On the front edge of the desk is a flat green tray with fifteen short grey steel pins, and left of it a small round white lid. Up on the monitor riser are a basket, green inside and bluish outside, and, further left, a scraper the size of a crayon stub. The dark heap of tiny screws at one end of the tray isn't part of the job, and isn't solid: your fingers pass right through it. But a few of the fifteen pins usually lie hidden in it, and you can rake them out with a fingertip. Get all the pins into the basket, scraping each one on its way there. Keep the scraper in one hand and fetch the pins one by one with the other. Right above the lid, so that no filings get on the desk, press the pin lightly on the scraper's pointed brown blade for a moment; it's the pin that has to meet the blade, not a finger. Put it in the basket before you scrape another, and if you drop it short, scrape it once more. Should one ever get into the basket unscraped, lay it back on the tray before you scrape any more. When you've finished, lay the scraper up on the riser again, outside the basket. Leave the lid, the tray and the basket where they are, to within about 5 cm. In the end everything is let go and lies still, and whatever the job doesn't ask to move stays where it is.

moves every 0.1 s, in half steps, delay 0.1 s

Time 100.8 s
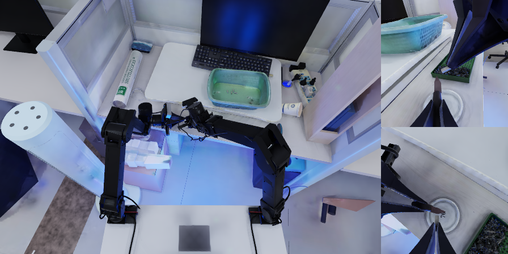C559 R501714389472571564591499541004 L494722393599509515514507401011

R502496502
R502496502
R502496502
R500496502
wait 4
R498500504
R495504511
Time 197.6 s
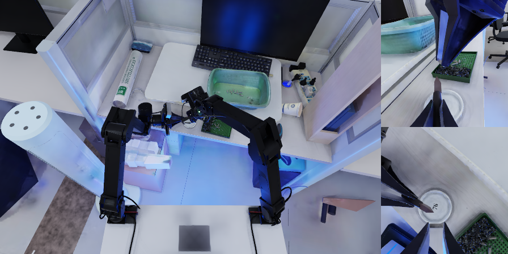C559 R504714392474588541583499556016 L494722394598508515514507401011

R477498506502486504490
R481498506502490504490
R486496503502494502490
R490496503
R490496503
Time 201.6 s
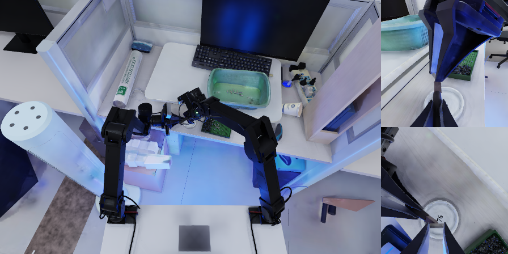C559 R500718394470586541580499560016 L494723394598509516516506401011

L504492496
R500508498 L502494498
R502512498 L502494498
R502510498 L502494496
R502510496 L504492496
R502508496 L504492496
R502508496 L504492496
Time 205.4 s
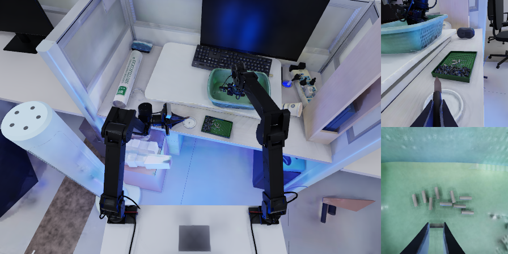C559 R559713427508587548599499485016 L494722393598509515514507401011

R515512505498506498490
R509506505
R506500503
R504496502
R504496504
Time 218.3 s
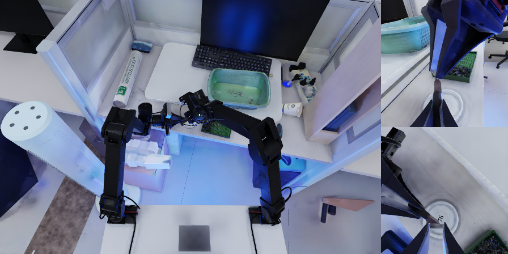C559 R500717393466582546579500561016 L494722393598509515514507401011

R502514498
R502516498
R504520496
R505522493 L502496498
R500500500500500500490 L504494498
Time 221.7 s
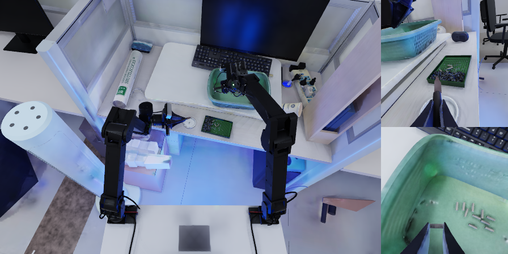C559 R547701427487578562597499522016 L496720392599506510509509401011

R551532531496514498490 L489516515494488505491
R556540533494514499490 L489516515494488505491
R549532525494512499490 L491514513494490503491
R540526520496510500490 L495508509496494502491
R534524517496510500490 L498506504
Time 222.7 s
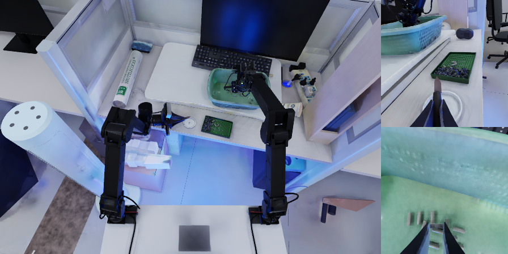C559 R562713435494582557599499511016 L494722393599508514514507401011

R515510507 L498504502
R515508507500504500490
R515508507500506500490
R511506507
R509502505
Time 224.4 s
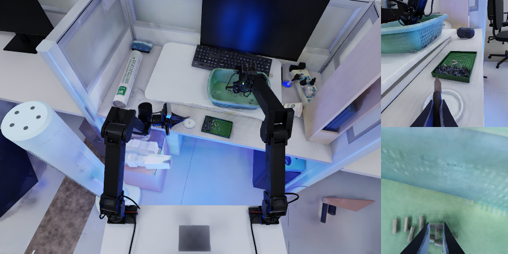C559 R565715437496582557600499509016 L494722393598509515514507401011

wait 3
R502498500500500500514
R502496500500500500507
R487460475510496501505
R475422450520492502500
R465392437531490505500
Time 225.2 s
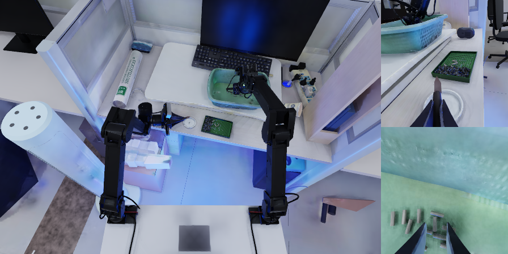C559 R565712431496581559600499509023 L494722393598509515514507401011

R455390436537488506500
R459426436529486505500
R464450439522488504500
R466460441521488504500
R478472464514492503500
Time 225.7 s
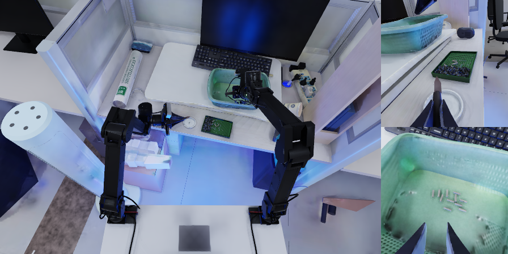C559 R557695415488567573599500516023 L494722393598509515514507401011

R476476462515490505500
R470486445517488504500
R465482433519486504500
R472480461514488503500
R474498466510488503500
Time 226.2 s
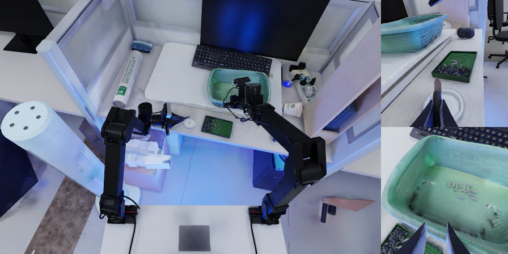C559 R551692403481558579597500523023 L494722393598509515514507401011

R471522453508486503500
R466528443508486503500
R463536456506486503500
R469546469502488502500
R471558473498488500500
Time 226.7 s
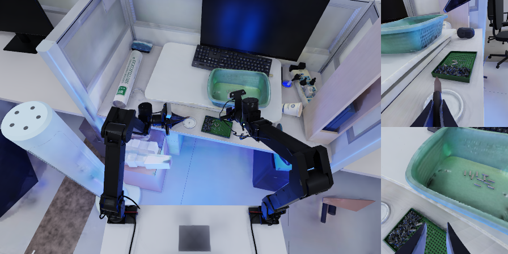C559 R546701392474556579595501531023 L494722393598509515514507401011

R478538484500490500500
R478542486498492498500
R476552486496492498500
R476568480492490497500
R485546487496492498500
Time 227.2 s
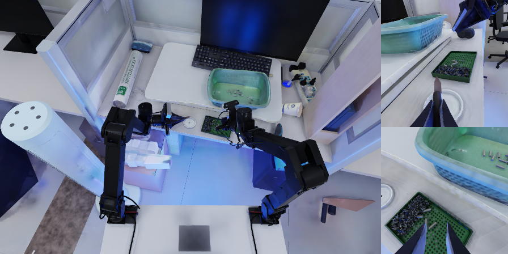C559 R541714388471561574593501536023 L494722393598509515514507401011

R485532491498494498500
R483532494496494498500
R485536491494494499500
R489530491496494498500
R489522493498494498500
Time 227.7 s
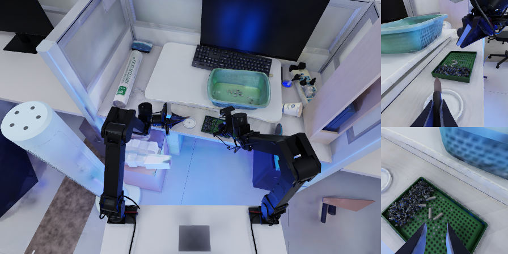C559 R540722386470564571592501538023 L494722393598509515514507401011

R487518493498494498500
R489518493
R489518495496496500500
R491518495
R491516495498496500500
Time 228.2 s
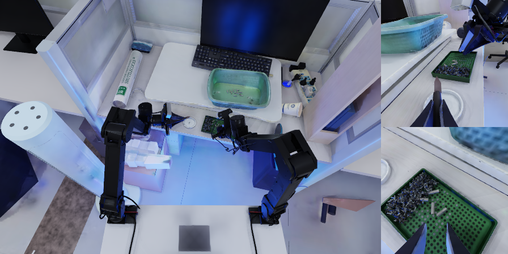C559 R538726385469566569592501540023 L494722393598509515514507401011

R492508497
R494504497
R494502497
R494502497
R494502497
R494502499
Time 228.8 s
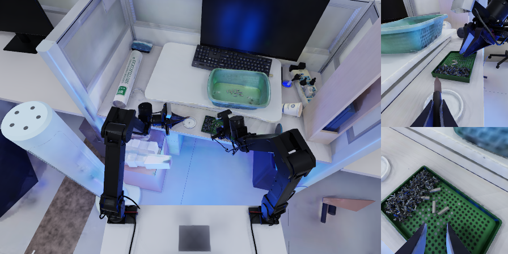C559 R538727385468566569591502540023 L494722393598509515514507401011

R496502498
hold
hold
hold
R498506502498500498489
R496512504496498498489
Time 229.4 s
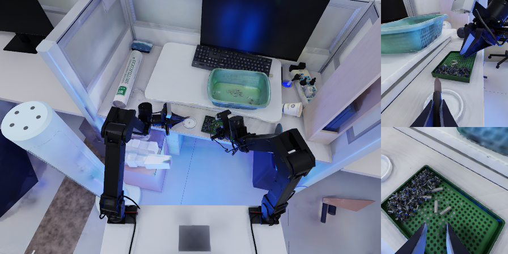C559 R537728384468566568591502541019 L494722393598509515514507401011

R496514504496500498493
R498514504
R498514504498500498500
R497514508498500498500
R497510508
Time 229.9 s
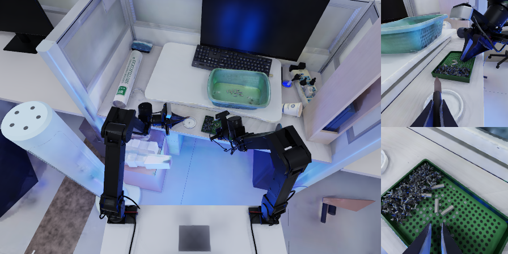C559 R536731385468568566591502541013 L494722393598509515514507401011

R498510504498500498500
R502514498
R504514496494500497500
R500500500500500500500
R500500500
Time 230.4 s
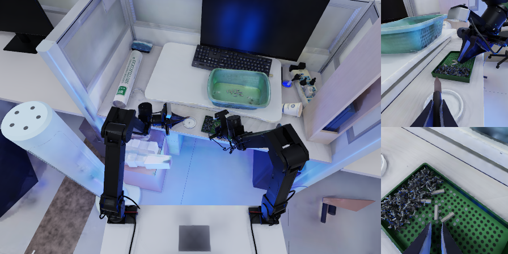C559 R536731387468567567591502542013 L494722393598509515514507401011

hold
hold
R498500504
R495500511
R491502513
R493502511500500500500
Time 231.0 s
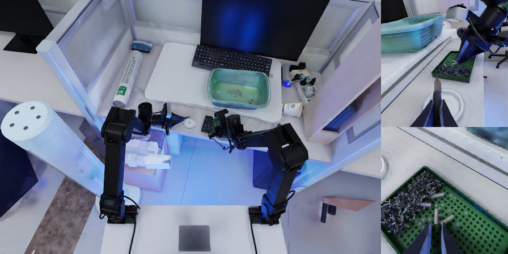C559 R535731389468567567591502542013 L494722393598509515514507401011

R496504504
R500504502
R500506500
R502506498
R502506498
R502506498
R502506498
R502506498
R502506498
R502504498
R502506498498500498487
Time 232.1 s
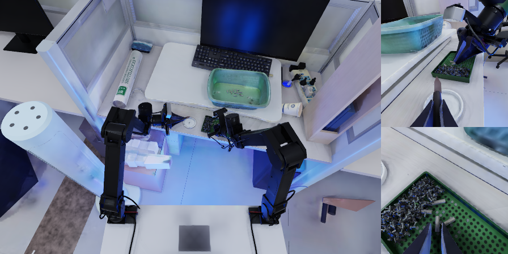C559 R534731389467566568591502542013 L494722393598509515514507401011

R502510498498500498487
R499510494
R499508494
R503486490
R506464483494500499500
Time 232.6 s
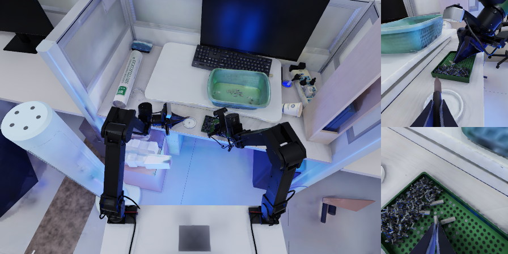C559 R535731390468566568591501541004 L494722393598509515514507401011

R465440488494500497497
R422424500500502496497
R410442501500504496497
R430464501498508496497
R440478502495510494497
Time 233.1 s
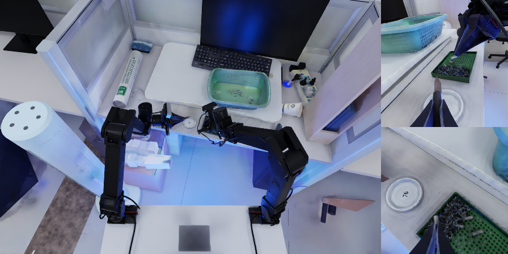C559 R518718388469569565590500543004 L494722393598509515514507401011

R460484502496508496497
R462484502
R466486503
R468484505
R470484503
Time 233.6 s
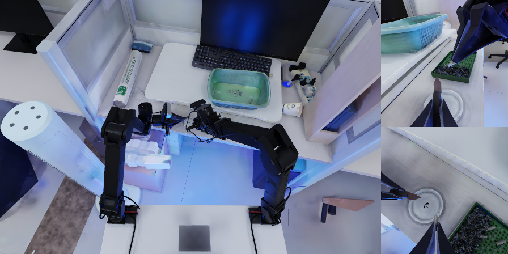C559 R508716388472571564591499541004 L494722393598509515514507401011

R478486504
R484488506
R486488505
R486486505
R486486505
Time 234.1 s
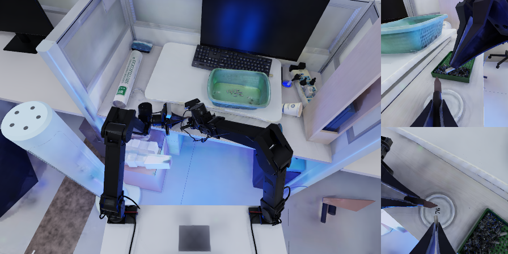C559 R503715388472572564591499541004 L494722393598509515514507401011

R488488505
R492488505
R496490504
R500490504
R502492504
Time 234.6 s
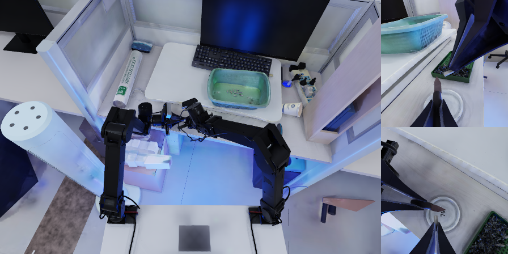C559 R501715388472572564591499541004 L494722393598509515514507401011

R503490506
R503490506
R502492504
R502490504
R501490506
R503490506
R502490504
R502490504
R502490504
R502490504
R502490504
R500492504
R500492504
R500494502
R498492502
R498492502
R500494502
R500494502
R498492502
R498492502
R500494502
R500494502
R497494508
R495496515
R494498519
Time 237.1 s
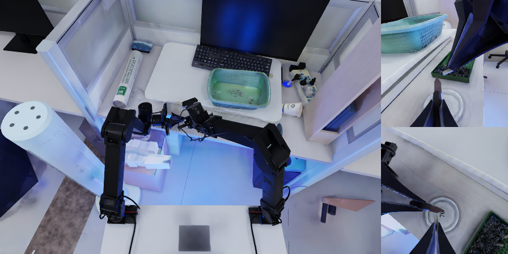C559 R501714389473571565592499540003 L494722393598509515514507401011

R496504517
R498504516
R499510510
R500516504
R498518500
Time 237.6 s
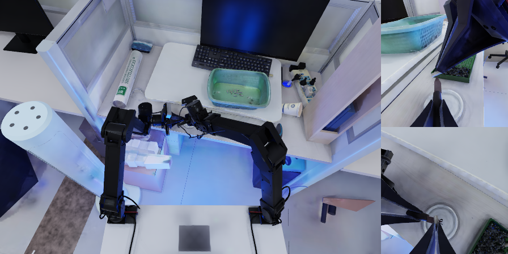C559 R501715392474571566592498539003 L494722393598509515514507401011

R498514500
R500514500
R502516498
R504520496
R503524494
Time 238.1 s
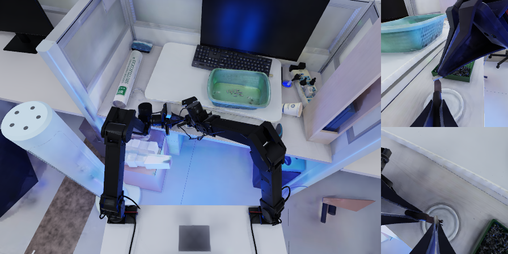C559 R501717392473569567592499539003 L494723394598509515515506401011

R505528493 L502496498
R505526491 L502496498
R500500500500500500497 L502494498
L502494498
L502494496
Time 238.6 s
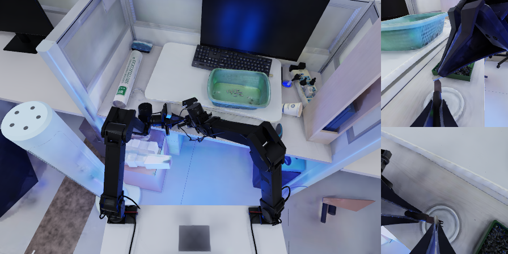C559 R501717393472568568592499538003 L494723394598510516516506401011

R500504498 L502494496
R500504498 L502494498
R500508498 L502494498
R502510498 L502494496
R502510498 L502494496
R502510498 L502494498
R502510498 L502494496
R502508498 L502494496
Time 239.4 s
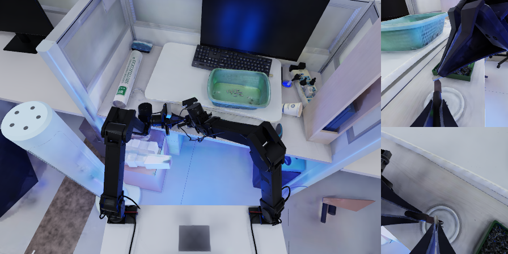C559 R501717393472568568592500538003 L494723394598510516516506401011

R525472506496504498497 L502494496
R548434515492508499497 L502494496
R567404525494514503497 L502494498
R572390537501518506497
R573406541501522506497
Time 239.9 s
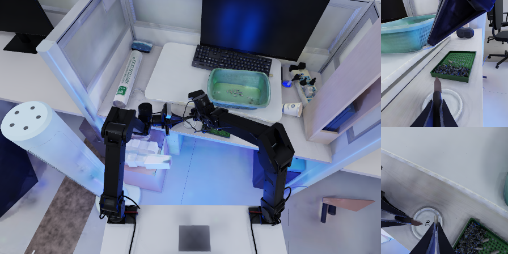C559 R511703397478570568595500531003 L494722393599509515514507401011

R575416545499522506497
R571442545496520504497
R565462546494520503497
R561478544492518501497
R539492528494512501497
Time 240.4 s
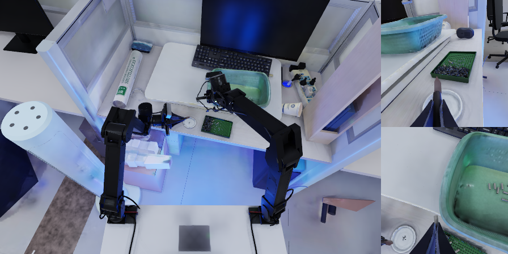C559 R528691409488572569599503514003 L494722393599509515514507401011

R537502526494510501497
R544510538492512501497
R559514548490518501497
R543508532494514501498
R537512526494512499497
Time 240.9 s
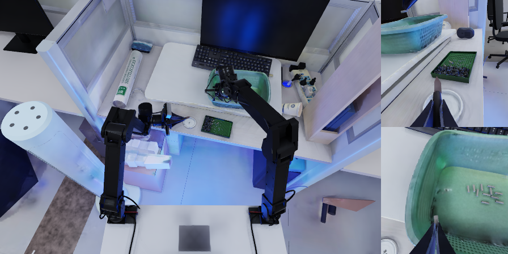C559 R539695417496576565600503503003 L494722393598509515514507401011

R542516534492512499498
R556526540490514499497
R547518527492512501497
R538520520492510501497
R540528522492510501497
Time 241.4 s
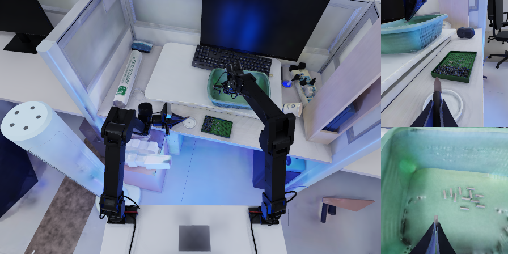C559 R549700424503580559600501494003 L494722393598509515514507401011

R547538523490512499498
R542528518492510499497
R531520511494508501498
R525518506494506501497
R522520504494506501498
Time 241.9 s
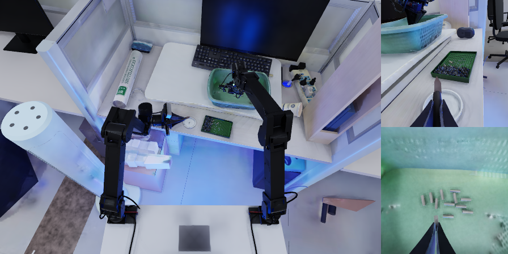C559 R557709427507585553599499488003 L494722393598509515514507401011

R520518502494506501498
R519510504496506500498
R514506503
R512506503498502500498
R512508503
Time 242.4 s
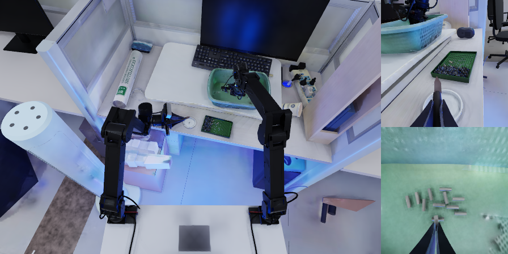C559 R561713427509587549599498485003 L494722393598509515514507401011

R510508503498502500498
R510506503498502500498
R506504503
R504496502
R502494502
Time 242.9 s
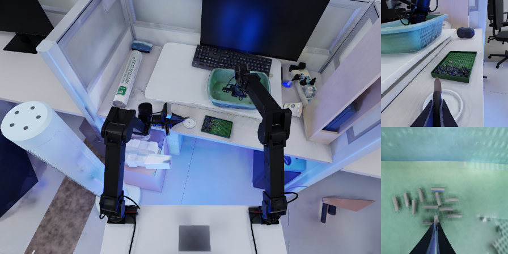C559 R563715427510588547599497483003 L494722393598509515514507401011

R500492504
R500492502
R500492502
R500494502
R500494502
R500494502
R500494502
R500494502
R500494502
R500496502
hold
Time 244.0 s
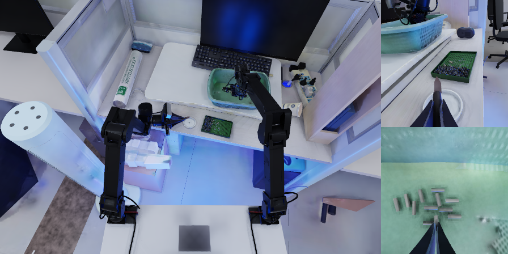C559 R563715427510588547599498483003 L494722393598509515514507401011

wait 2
R500496500500500500514
R500494500500500500510
R491458493510510503507
R483422488523518506500
R473396473533524509500
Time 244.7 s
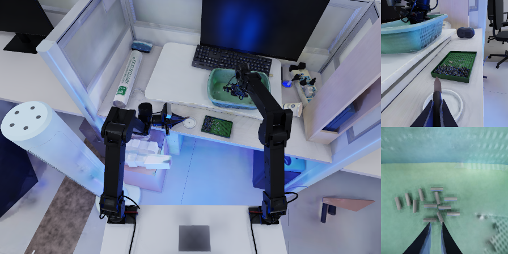C559 R563709425511586550598500478012 L494722393598509515514507401011

R464394461535526510500
R467426449529524509500
R472452445523522508500
R474464446519520506500
R474474444517518504500
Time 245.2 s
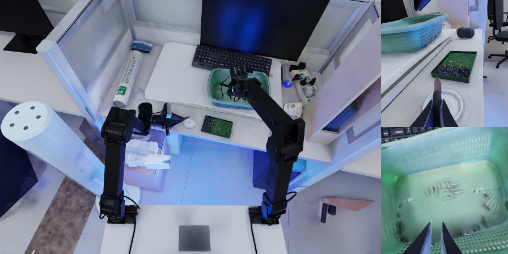C559 R554693413515575564593511465012 L494722393598509515514507401011

R472484439517518504500
R474492438515516505500
R472510445512516503500
R475528450510516501500
R475538454506514497500
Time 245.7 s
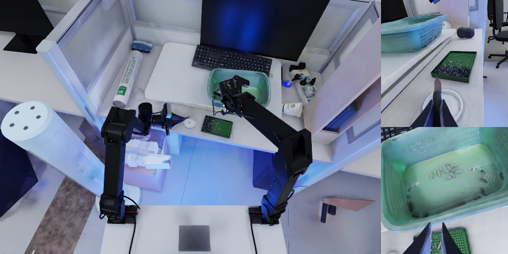C559 R546695399520570568589516457012 L494722393598509515514507401011

R480546466504514496500
R481554474503514494500
R482562480503514492500
R482570482501512490500
R484568486501512488500
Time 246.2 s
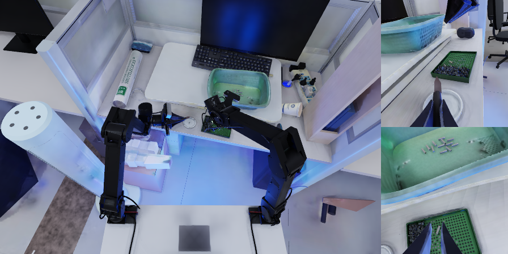C559 R541708392529569566586511451012 L494722393598509515514507401011

R489564487499510488500
R495542490501508492500
R497532494501506494500
R495530494501506492500
R495534492499504492500
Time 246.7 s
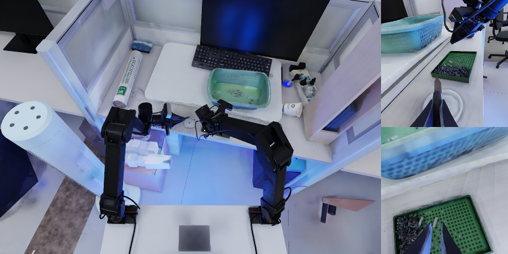C559 R538720389535569563585506447012 L494722393598509515514507401011

R497526494501504492500
R500518498501504492500
R500516498501502494500
R500514496501502494500
R500514496501502494500
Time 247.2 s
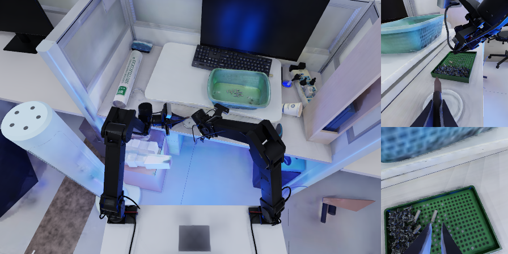C559 R536724389537569562585503447012 L494722393598509515514507401011

R502516496501502494500
R502512498501502494500
R504506500504504496500
R504502498504502496500
R504498500
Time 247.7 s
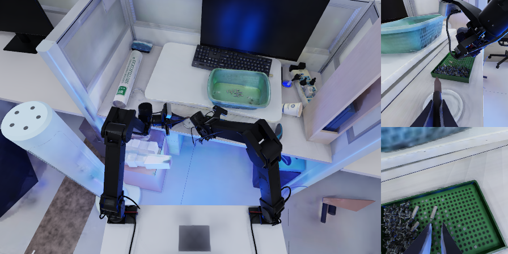C559 R536727388538569562585501447012 L494722393598509515514507401011

R504498500
R506500497
R506498497
R506500497
R506498499
R506498499
R506498497
R506498497
R506498499
R506498497
R506498499
R506500497
R506498497
R506498499
R506498499
R506498497
R506498497
R506498499
R506498499
R506498497
R506498497
R506498499
R502492504508508495500
R501484506514514495500
R501492506513516493500
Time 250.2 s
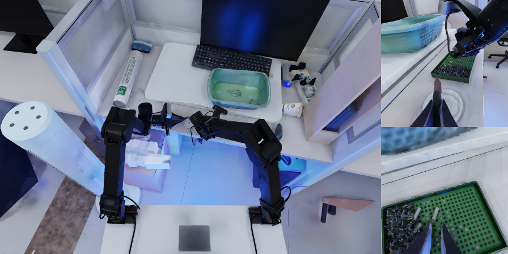C559 R535726389540566563583503444012 L494722393598509515514507401011

R503502506511514491500
R505510506507514491500
R504506504507512493500
R506502499505506493500
R506500497503504494500
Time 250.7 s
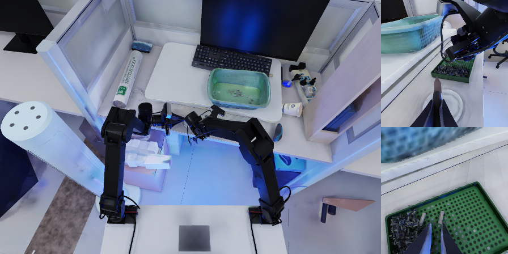C559 R534727391547562563578504438012 L494722393598509515514507401011

R506498499503502494500
R506498497
R506498497
R506498497
R506498497
R506498497
R506498497
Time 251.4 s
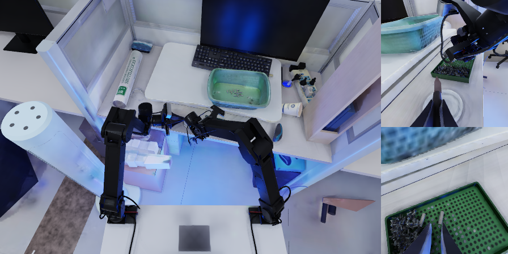C559 R534727391548561563578504438012 L494722393598509515514507401011

R504500498
hold
hold
hold
hold
